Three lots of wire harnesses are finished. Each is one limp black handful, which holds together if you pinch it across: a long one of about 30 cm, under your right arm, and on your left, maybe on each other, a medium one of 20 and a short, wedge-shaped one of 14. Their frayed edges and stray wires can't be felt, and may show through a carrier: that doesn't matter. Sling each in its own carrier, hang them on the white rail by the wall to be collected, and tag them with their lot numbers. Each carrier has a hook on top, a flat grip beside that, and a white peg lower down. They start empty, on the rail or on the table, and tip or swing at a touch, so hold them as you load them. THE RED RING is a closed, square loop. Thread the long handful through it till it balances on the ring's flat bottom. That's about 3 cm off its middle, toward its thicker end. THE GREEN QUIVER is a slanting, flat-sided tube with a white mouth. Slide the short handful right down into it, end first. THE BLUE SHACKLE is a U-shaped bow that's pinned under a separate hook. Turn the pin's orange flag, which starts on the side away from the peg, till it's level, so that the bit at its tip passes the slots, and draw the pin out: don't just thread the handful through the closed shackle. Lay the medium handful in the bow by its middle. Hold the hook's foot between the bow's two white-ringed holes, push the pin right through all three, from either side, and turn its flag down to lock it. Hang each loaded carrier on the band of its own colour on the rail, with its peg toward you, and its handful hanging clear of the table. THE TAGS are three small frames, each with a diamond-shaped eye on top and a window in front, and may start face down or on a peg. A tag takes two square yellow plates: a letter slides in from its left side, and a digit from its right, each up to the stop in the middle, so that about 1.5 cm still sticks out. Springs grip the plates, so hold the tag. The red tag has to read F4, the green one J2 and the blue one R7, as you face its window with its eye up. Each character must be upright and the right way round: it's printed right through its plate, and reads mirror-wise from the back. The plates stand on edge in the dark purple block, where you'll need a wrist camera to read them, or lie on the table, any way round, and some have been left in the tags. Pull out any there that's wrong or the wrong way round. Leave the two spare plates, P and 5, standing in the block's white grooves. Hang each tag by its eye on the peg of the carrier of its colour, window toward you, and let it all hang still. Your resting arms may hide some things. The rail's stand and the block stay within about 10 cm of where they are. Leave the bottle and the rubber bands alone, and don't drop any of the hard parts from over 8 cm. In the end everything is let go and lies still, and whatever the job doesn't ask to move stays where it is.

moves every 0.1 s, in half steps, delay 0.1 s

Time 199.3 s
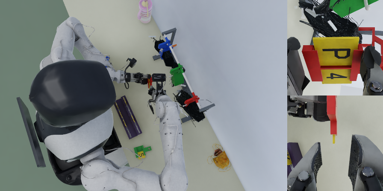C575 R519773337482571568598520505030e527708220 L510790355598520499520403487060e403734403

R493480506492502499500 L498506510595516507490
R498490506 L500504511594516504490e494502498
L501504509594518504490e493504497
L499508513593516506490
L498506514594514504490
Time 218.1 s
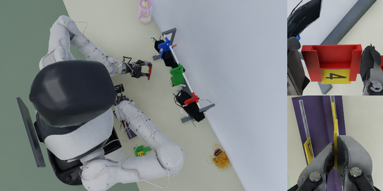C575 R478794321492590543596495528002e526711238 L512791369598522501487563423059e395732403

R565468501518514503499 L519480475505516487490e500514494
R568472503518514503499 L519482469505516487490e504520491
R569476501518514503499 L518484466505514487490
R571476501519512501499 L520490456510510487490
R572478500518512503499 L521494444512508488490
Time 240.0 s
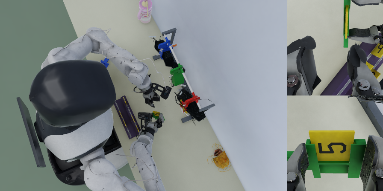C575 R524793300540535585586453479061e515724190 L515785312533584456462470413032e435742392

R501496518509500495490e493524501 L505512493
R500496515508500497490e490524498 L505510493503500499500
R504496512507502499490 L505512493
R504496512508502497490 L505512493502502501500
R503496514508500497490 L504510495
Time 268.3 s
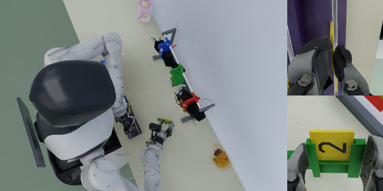C575 R540805289545516588584459464060e508735187 L471812291510597477409499458002e455732383

R495492496486496507490 L549458529491496490499
R495492496486496507490 L554462531488496488499
R497492497486498507490 L556464537488496486499
R498494499492498503490 L531478524494496493499
R498494499492498503490 L532478522492496492499e469498522
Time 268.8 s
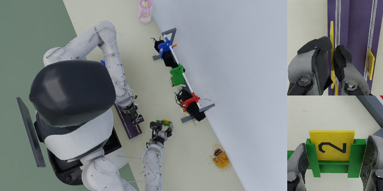C575 R539804288542530586587461472060e508728183 L483803299519593469411504455002e448725393

R495498496489496506490 L545470527488498488499e459496531
R495492496486496507490 L556466538488494488499
R499494497492498503490 L534480523494496493499
R501492503510510522490 L536478524492496492499
R499500502520522545490 L547470528489496489499
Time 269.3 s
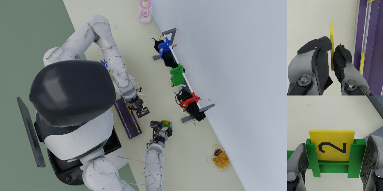C575 R539804288538539584591466475060e508725181 L493796305527588461412506453002e441723399

R500500500521526552490 L558466542488494486499
R500500500512516529490 L533480525492498492499
R502498501518522540490 L512494514515530480499
R499498502532534568490 L502498501531566463499
R500498500536538576490 L499498497533578457499e506490500
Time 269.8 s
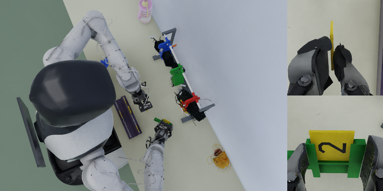C575 R539806287539541583587513453060e506726180 L501792311535584458408521466002e437719402

R502502496533538577490 L496500498534578460499e502494501
R503500497533540577490 L496502498533576462499
R503500499533540577490 L496500498532576459499
R500502500535538577490 L497500501533576457499
R500502500535538577490 L496500500534576460499
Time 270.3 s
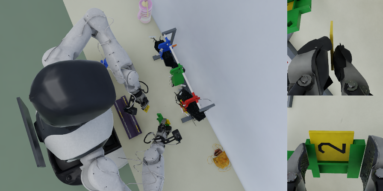C575 R537809286538542582531578445060e504728178 L502792311538583458428555543002e439714402

R503502497533540577490 L496500498534576460499
R501500498533538577490 L497500501535578458499e522458494
R500500500535538577490 L496502500535578458499e524454490
R503502499533538577490 L496500500534576460499
R501502498533538577490 L525506497509544467499
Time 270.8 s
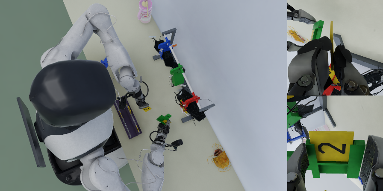C575 R533810287536544582451584477060e502730178 L503792311539581456500547588002e444705401

R501500498533540577490 L554510495481514477499
R500502500518522544490 L538514503485502489499
R494508498496502516490 L533514503487500490499
R494514493485498509490 L540508493481504488499
R498508495484498506490 L539512499485502489499
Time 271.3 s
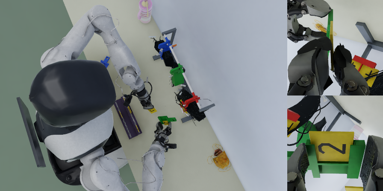C575 R530811287533549581417556500060e501730177 L512793310546568443522554581002e446705399

R499502497492498503490 L526508500490500492499
R500500500495498502490 L516510494495500496499
R499506497491498505490 L516510487
R499502497491500505490 L514508486496502498499
R501500498493500501490 L513506490
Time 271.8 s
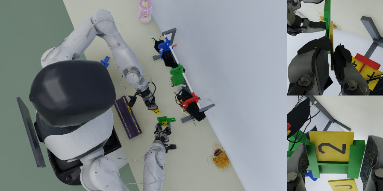C575 R529813286529558576415552493060e501729177 L519795308548562438526558578002e448710398

R498500499495498502490 L512508492496500498499
R498502499495498502490 L511506489
R501502498495500502490 L510508491
R500502500495500502490 L510506491499500497499
L504502495e498512499
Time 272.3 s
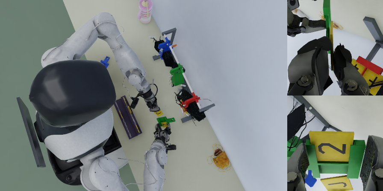C575 R529814284527563573414549489060e502728177 L521797306549560437526559577002e450712396

R501496503
R501498503
hold
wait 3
L500498496497502501499
L501494492496504500499
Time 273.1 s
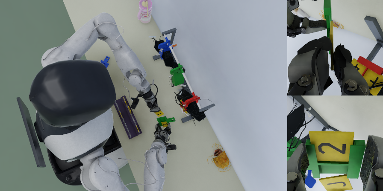C575 R529813285527563573414549489060e502728177 L522797306549560436527559576002e450713396

L505496493
L504502495
L502504494
L504502495
L504502495
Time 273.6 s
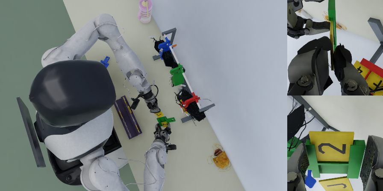C575 R529813285527563573414549489060e502728177 L522797304548559435528560575002e450714395

L504502495
L504504495
L506502496
L505504493
L506506492
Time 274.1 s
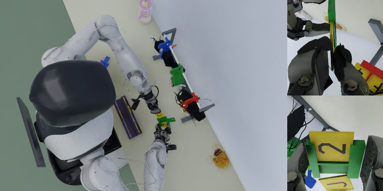C575 R529813285527563573414549489060e502728177 L523798304548559435528560575002e451715394

L503506493499502502499
L500504494502506505499
L502502496502508510499
L504500495504510512499
L506500496505510513499
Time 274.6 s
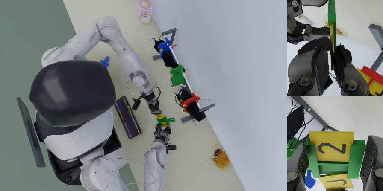C575 R528814285526564572414549489060e502728177 L523799302542562434528561575002e453714392

L506500496506512511499
L506500496504512510499
L507500494504512512499
L508502492504510512499
L508502490506510511499
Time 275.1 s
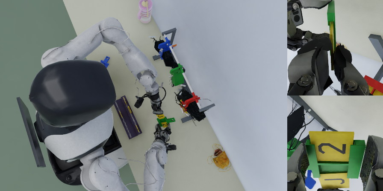C575 R529814284527564572413549489060e502728177 L525799302529569433528561574002e458712388

L505502493503508508499
hold
hold
hold
hold
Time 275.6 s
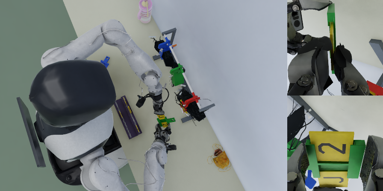C575 R529814284527564572414549489060e502728177 L526799301523571434528560575002e461711385

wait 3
L503504493
L507508488501502503499
L507508488
L506508490
L506508490
L506506492
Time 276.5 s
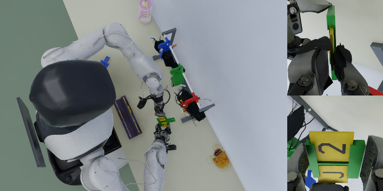C575 R529814284527564572413549489060e502728177 L528802299522572434528560575002e463713383

L506506492
L506506492
L503506493
R496496505 L502504494
R495496507 L500502496
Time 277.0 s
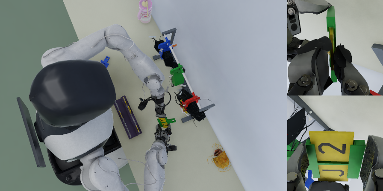C575 R529814284527564572414549489060e502728177 L529803297522572434528560575002e464714381

R494494508
R494494508
R494494508
R494494508
R494494508
R494494508
R494494508
R494494508
R494494508
R494494508
R494494508
R494494508 L498498499500500500515
R494494508 L497496503500500500515
R495496507 L496496505500500500511
L499496508
